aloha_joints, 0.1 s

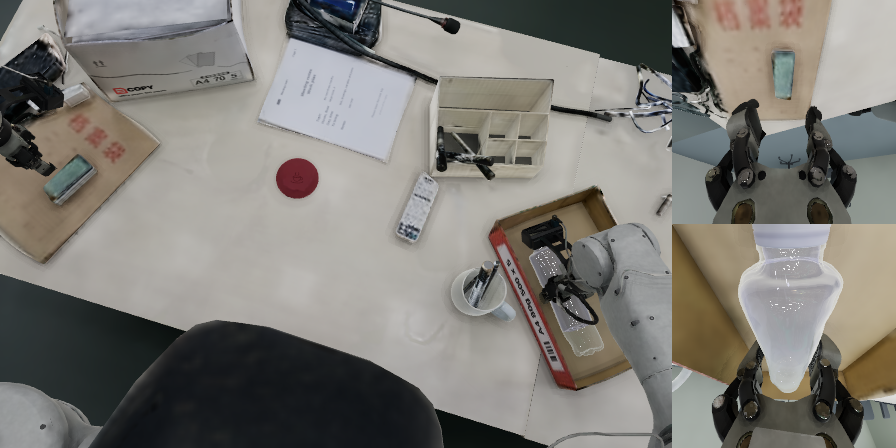R joints -8 -34 -10 -73 -12 -15 72, 409 -415 25, -11 -9 -99, 61 -79 1, 63. L joints 7 -8 1 -72 6 -34 -71, 347 601 148, 0 0 -100, -39 -92 0, 60. Camera 191 -23 1012, 22 7 -97, 29 -96 0
[0.130, -0.146, 0.013, -1.249, 0.097, -0.588, -1.239, 0.50, -0.141, -0.598, -0.181, -1.274, -0.216, -0.258, 1.259, 0.52]

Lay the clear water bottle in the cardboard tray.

[0.130, -0.146, 0.013, -1.249, 0.097, -0.588, -1.239, 0.50, -0.144, -0.601, -0.182, -1.262, -0.212, -0.279, 1.255, 0.65]
